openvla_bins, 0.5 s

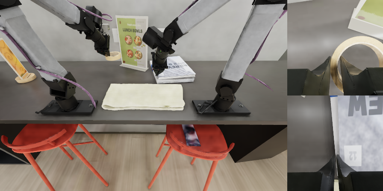R 75 -129 622, -6 20 98, 100 2 6, 3. L -229 -262 682, 11 1 99, 99 7 -11, 16. Camera 343, 0 -77 -64

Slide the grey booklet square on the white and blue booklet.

109 122 119 126 119 136 14 128 128 128 128 128 128 0
